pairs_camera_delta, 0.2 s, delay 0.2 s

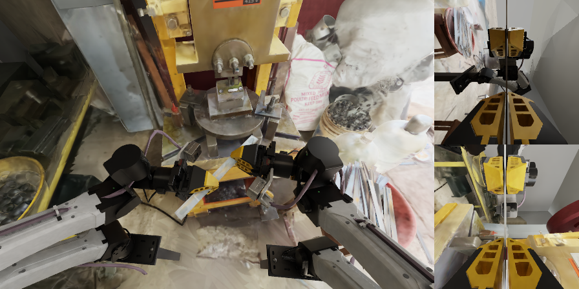R 46 31 450, -97 -18 17, -4 -56 -83, 3. L -9 90 412, 99 7 -9, -3 -56 -83, 3. Camera 1353, -4 -56 -82

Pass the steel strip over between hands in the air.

R: position x=+0 y=+0 z=+0 rotation rx=-0.1 ry=+0.4 rz=-0.2 grip=+27 | L: position x=+0 y=+0 z=+0 rotation rx=+0.1 ry=+0.3 rz=+0.3 grip=-3
